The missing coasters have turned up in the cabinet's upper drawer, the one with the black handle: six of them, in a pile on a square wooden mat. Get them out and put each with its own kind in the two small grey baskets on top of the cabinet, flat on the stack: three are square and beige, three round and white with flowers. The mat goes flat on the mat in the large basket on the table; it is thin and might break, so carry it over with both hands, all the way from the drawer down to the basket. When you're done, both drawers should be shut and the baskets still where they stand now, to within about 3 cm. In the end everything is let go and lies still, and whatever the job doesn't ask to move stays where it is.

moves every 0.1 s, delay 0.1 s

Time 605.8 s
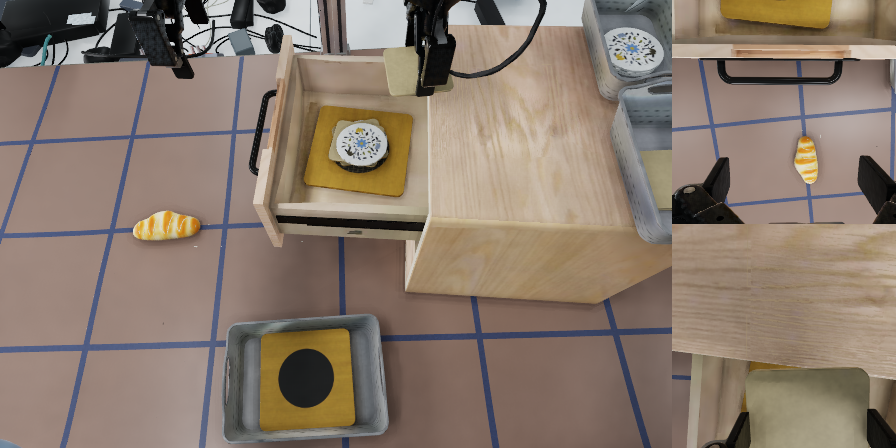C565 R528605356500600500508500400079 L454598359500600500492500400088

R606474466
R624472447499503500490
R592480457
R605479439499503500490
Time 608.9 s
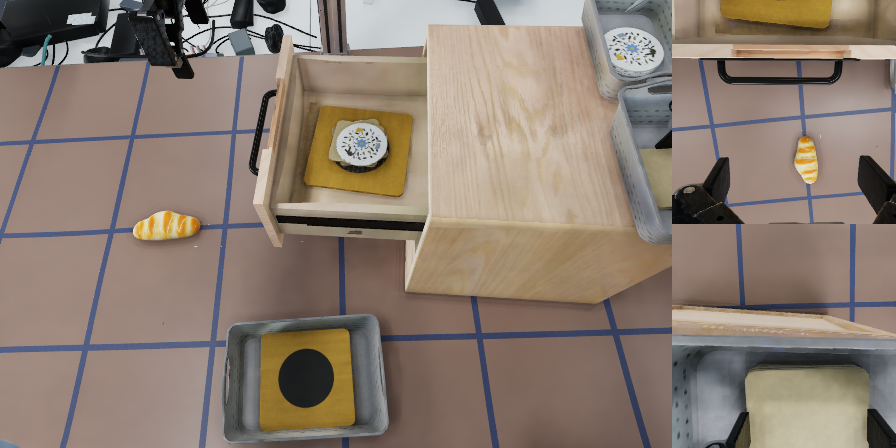C565 R598617321500600500503500400079 L454598359500600500492500400088

hold
hold
R500499500500500500514
R499499500500500500510
R499492500500500500510
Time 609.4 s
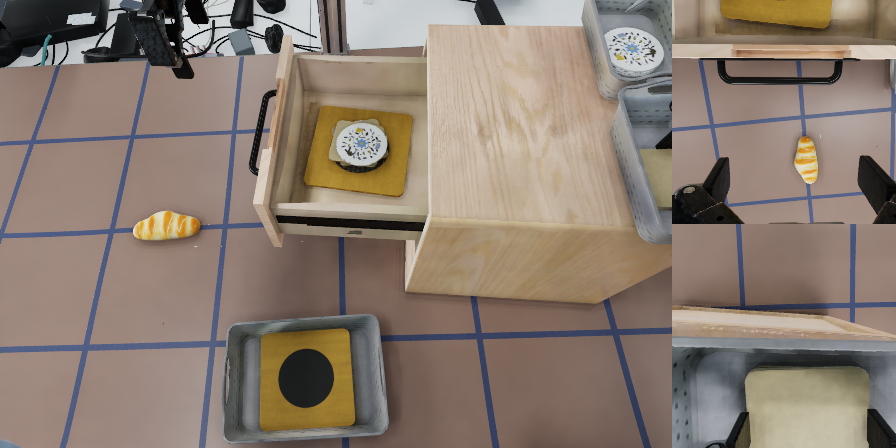C565 R598617321500600500503500400079 L454598359500600500492500400088

R499485500500500500510
R496469501500500500505
R492456502
R484444504
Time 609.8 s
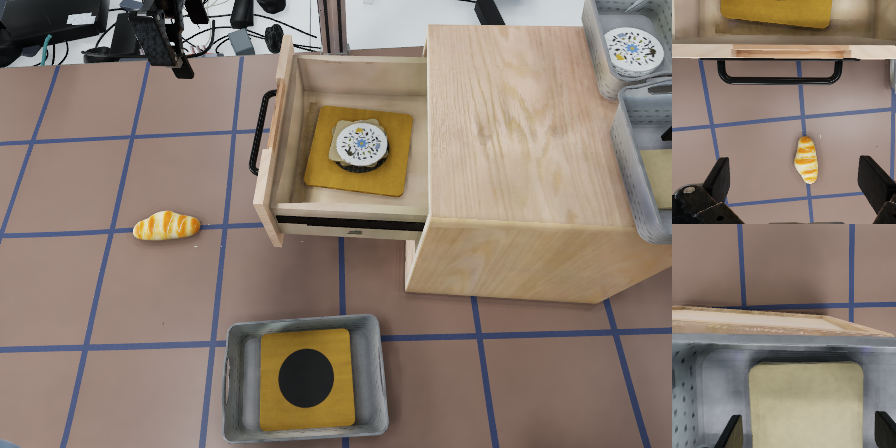C565 R598613321500600500503500400089 L454598359500600500492500400088

R477436506
R475439507
R475445506
R482461505
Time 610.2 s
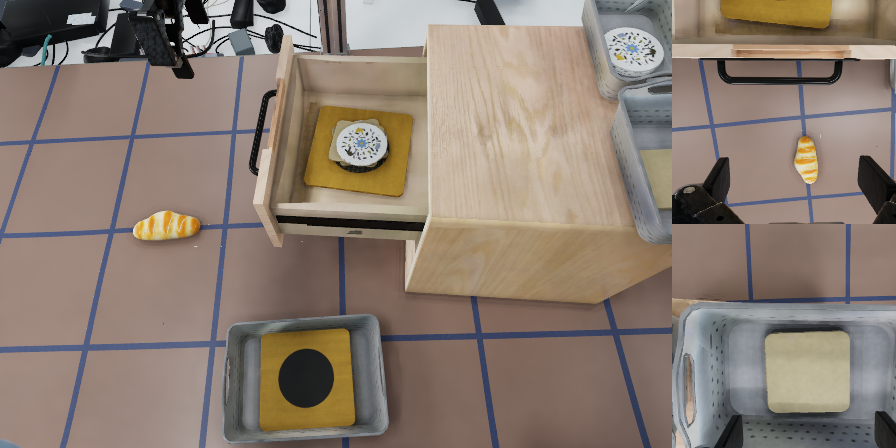C565 R594599322500600500503500400089 L454598359500600500492500400088

R488476503
R493487502
R497495501
R498498501
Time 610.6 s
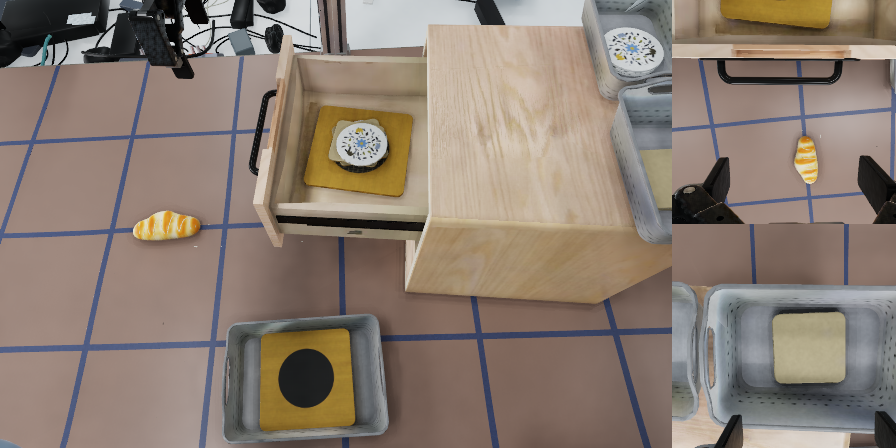C565 R590591323500600500503500400089 L454598359500600500492500400088

hold
hold
hold
hold
